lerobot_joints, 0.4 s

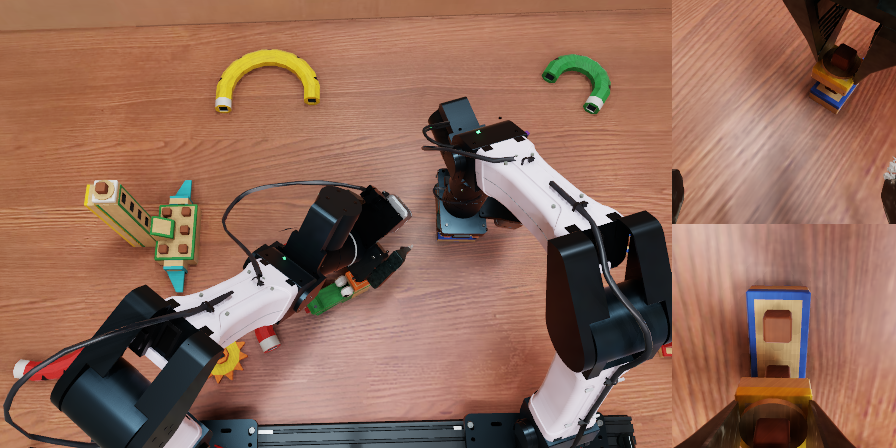R joints 16 110 73 -54 -1 108, 327 -154 54, 0 1 -100, -100 3 1, 30. L joints -39 98 42 15 13 10, 306 -47 83, 44 -64 -63, -82 -57 0, 91. Camera 19 24 908, 34 1 -94, -2 -100 -1
{"right_j1.pos": 16.1, "right_j2.pos": 109.8, "right_j3.pos": 73.4, "right_j4.pos": -54.1, "right_j5.pos": -0.8, "right_j6.pos": 107.6, "right_grip.pos": 33, "left_j1.pos": -39.1, "left_j2.pos": 97.7, "left_j3.pos": 42.1, "left_j4.pos": 15.0, "left_j5.pos": 13.0, "left_j6.pos": 10.0, "left_grip.pos": 100}

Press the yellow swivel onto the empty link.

{"right_j1.pos": 15.7, "right_j2.pos": 110.6, "right_j3.pos": 73.4, "right_j4.pos": -54.0, "right_j5.pos": -0.4, "right_j6.pos": 107.7, "right_grip.pos": 0, "left_j1.pos": -39.2, "left_j2.pos": 97.9, "left_j3.pos": 43.3, "left_j4.pos": 14.4, "left_j5.pos": 14.8, "left_j6.pos": 10.1, "left_grip.pos": 100}
